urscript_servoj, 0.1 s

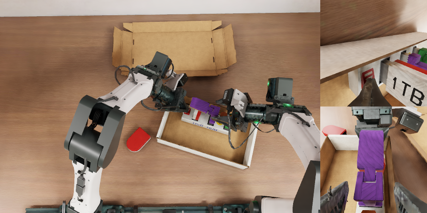R joints -6 88 47 -29 -56 -67, 306 -141 118, 27 81 -52, 95 -32 0, 54. L joints -26 123 85 -40 42 -13, 338 -47 49, -18 -67 -72, -23 -69 69, 0. Camera 33 30 886, 35 1 -94, -1 -100 -1
servoj([-0.1056, 1.5373, 0.8154, -0.5028, -0.9860, -1.1738]) # right
rq_move(110) # right
servoj([-0.4478, 2.1387, 1.4827, -0.7004, 0.7364, -0.2352]) # left
rq_move(255) # left

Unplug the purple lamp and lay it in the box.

servoj([-0.1060, 1.5416, 0.8057, -0.5096, -0.9762, -1.1833]) # right
rq_move(114) # right
servoj([-0.4531, 2.1785, 1.4645, -0.7077, 0.6793, -0.2394]) # left
